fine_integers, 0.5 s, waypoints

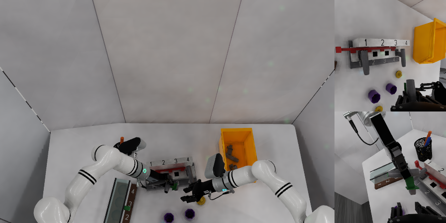R 344 -23 182, -5 73 -68, 86 -32 -40, 36. L 377 44 214, -6 -58 -81, 4 -81 58, 18. Camera 56 58 1359, 48 -2 -88, -3 -100 0
34380,-2287,18237,-20439,-11942,-4549,3647,37718,4399,21360,25216,306,-931,1790

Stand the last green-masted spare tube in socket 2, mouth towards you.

30510,-7073,14400,-21959,-14294,-3399,3758,40701,2667,20041,27220,521,1435,0
